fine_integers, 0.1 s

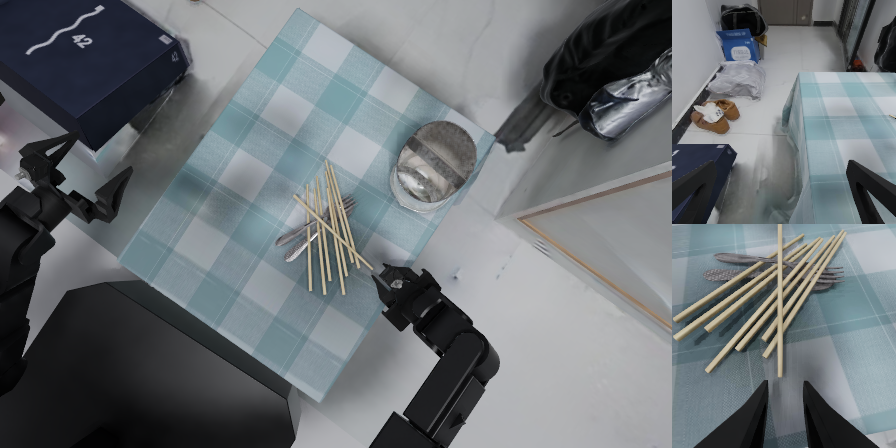R 521 -257 40, 16 71 -68, 98 -21 0, 25. L 441 220 176, 93 -2 -37, -2 -100 0, 99. Camera 486 -180 936, 8 5 -100, 53 -85 0
52131,-25721,3981,-19447,-15681,-8485,2534,44145,21955,17615,25841,-250,17595,9905

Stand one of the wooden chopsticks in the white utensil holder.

52041,-24885,3773,-19339,-15703,-8422,2568,44145,21955,17615,25841,-250,17595,9904
